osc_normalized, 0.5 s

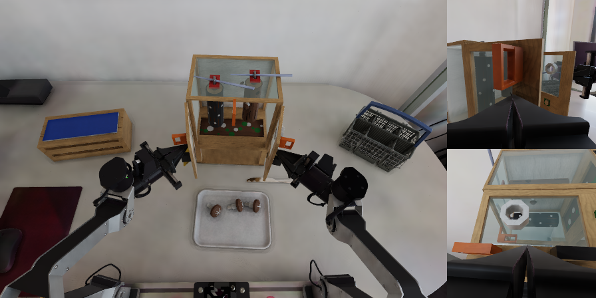R 339 -162 282, 71 70 0, 0 1 -100, 0. L 353 98 289, 65 -76 2, -76 -65 0, 0. Camera 5 1 848, 52 -1 -85, -1 -100 1

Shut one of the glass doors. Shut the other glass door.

[0.235, 0.369, -0.005, -0.004, 0.007, -0.331, 1.00, 0.196, -0.364, -0.007, 0.002, 0.006, 0.322, 1.00]
